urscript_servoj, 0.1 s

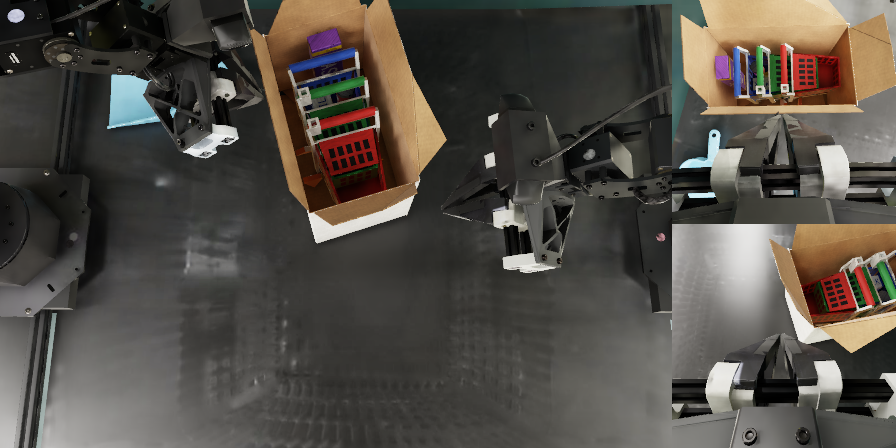R joints -3 -22 44 10 23 -12, 0 -99 208, -3 72 -70, 100 4 -1, 0. L joints 19 -20 28 -3 46 4, 112 115 250, 15 -55 -82, -96 -27 0, 0. Camera -165 8 802, 24 3 -97, 1 -100 -3
servoj([-0.0446, -0.3876, 0.7614, 0.1700, 0.4004, -0.2020]) # right
rq_move(255) # right
servoj([0.3384, -0.3420, 0.4967, -0.0471, 0.8001, 0.0762]) # left
rq_move(255) # left

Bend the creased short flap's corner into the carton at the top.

servoj([-0.0449, -0.2765, 0.7067, 0.1645, 0.3496, -0.2102]) # right
